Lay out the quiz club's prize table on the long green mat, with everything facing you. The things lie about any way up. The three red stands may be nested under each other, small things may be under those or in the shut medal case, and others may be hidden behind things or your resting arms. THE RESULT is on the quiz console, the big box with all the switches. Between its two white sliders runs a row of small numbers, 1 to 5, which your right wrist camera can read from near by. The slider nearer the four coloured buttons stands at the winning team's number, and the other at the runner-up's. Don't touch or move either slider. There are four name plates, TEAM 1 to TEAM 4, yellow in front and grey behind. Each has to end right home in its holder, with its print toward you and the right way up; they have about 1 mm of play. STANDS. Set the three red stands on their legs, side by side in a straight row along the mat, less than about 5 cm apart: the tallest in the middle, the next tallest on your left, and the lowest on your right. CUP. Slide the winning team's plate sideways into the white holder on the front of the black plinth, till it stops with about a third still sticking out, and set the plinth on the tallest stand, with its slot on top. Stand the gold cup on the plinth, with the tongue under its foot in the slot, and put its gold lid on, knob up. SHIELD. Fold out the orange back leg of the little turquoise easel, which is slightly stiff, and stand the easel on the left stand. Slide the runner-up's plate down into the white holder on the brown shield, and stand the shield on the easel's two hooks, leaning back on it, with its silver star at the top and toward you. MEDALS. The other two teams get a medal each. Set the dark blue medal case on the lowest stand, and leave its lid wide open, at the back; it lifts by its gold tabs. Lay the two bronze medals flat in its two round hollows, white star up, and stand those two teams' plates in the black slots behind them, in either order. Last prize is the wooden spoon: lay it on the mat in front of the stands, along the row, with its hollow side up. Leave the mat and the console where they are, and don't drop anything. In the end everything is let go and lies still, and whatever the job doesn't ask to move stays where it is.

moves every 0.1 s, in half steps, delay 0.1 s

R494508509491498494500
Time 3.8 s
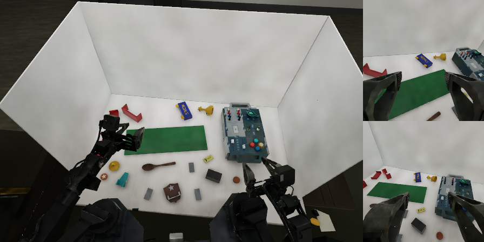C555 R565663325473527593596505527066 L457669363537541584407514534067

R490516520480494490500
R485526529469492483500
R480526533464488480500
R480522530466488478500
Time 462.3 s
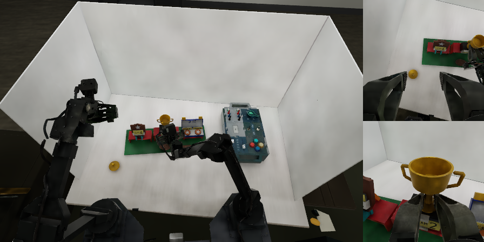C555 R480731408467521592594500534014 L427658364491589545401499483051

hold
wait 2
R498498501501500502515
R498498501501500502515
R500498500500500500512
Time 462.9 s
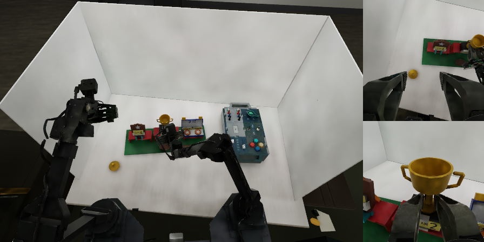C555 R479731408467521592594501533021 L427658364491589545401499483051

hold
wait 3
R504500492
R507496482
R514492462
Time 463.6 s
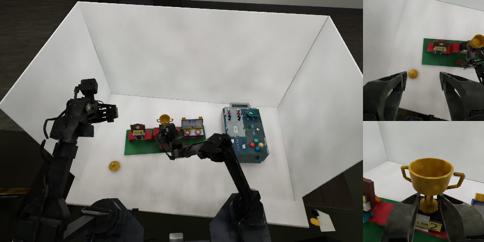C555 R480731408467521592594501533027 L427658364491589545401499483051

R519484443
R510476424501496502500
R505478415501494502500
R502484428501494502500
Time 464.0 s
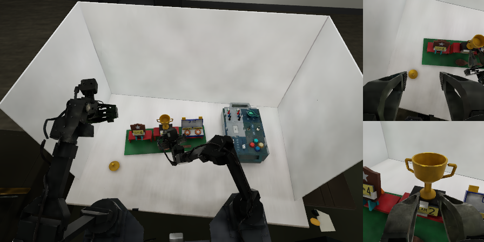C555 R482730399467521592594500534027 L427658364491589545401499483051

R475494441500488503500
R454510450498484501500
R438516452497480500500
R452518464499484498500
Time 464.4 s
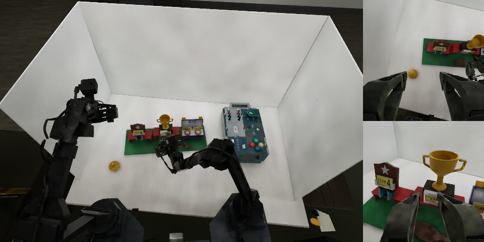C555 R477730390460521589592501540027 L427658364491589545401499483051

R449520466497484500510
R441524462497480500510
R426526453497476500506
R450520465499484498500
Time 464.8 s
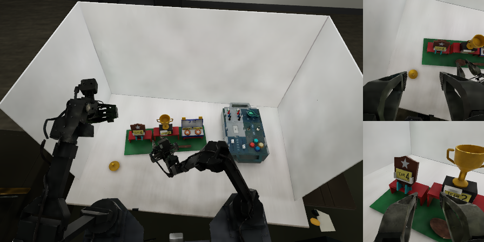C555 R468733384451522584587501550036 L427658364491589545401499483051

R448520462500484500500
R443524458497482500500
R431528450497478500500
R450520461497482500500
